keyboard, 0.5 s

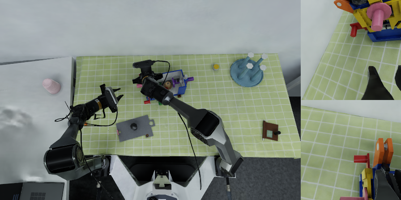R -66 838 430, -12 76 63, 98 -1 19, 16. L -204 858 341, 58 55 60, 34 50 -79, 29. Camera 999, -5 94 33, 100 6 0

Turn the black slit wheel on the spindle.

R> d1 f1 x5 L> x1
